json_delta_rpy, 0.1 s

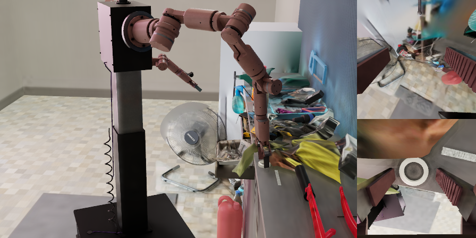R 391 -637 189, 12 -3 -99, -25 -97 0, 66. L 575 470 174, 74 5 -67, 3 -100 -4, 81. Base. Camera -460 -1954 928, 33 88 -34, 94 -35 0

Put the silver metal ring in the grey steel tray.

{"right": {"position": {"x": 0.8, "y": 0.7, "z": 0.2}, "grip": 0.72}, "left": {"grip": 1.00}}
